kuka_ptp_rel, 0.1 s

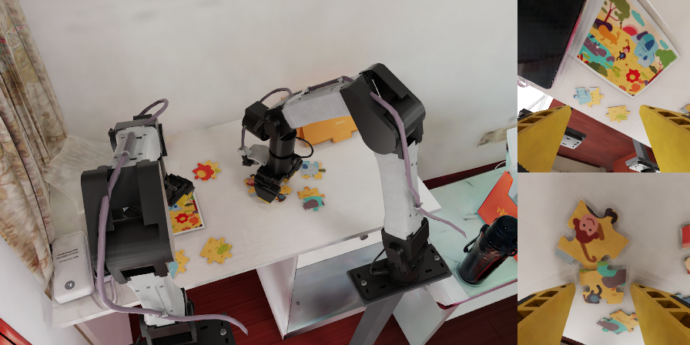R joints 27 111 70 -47 -2 -10, 302 -74 14, -1 6 -100, 61 -79 -5, 69. L joints -8 87 60 -64 1 -45, 246 203 93, -2 -1 -100, 61 -79 -1, 90. Camera -301 187 852, 61 -21 -77, -33 -94 0

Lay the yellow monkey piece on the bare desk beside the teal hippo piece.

R: PTP_REL {A1 -0.02, A2 0.00, A3 0.08, A4 -0.12, A5 -0.07, A6 -0.02}
R: GRIP(44.4)
L: GRIP(91.2)
